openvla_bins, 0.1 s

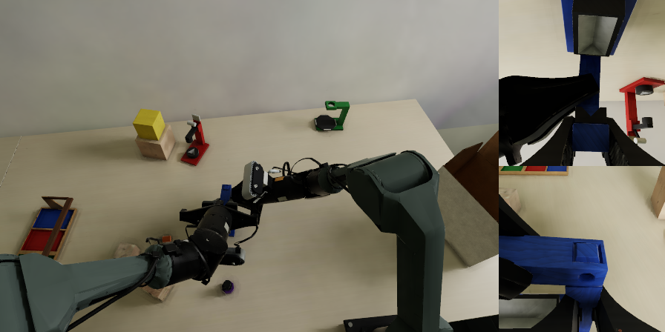R -52 81 731, -90 19 40, 8 -83 56, 12. L -59 90 665, 6 -24 97, -100 -6 5, 21. Camera 723, 0 -57 -82

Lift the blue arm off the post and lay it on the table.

128 128 128 128 127 128 0 128 128 128 128 128 128 20
